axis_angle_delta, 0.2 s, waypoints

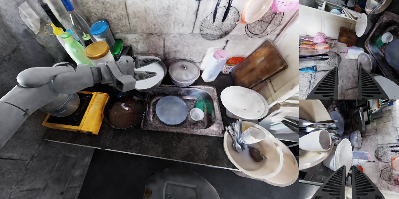R 563 -379 204, 73 54 -41, 37 18 91, 18. L 686 222 374, 58 -72 -38, -31 23 -92, 61. Base. Camera 290 163 764, 50 14 -86, 13 -99 -8

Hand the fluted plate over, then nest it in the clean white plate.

done
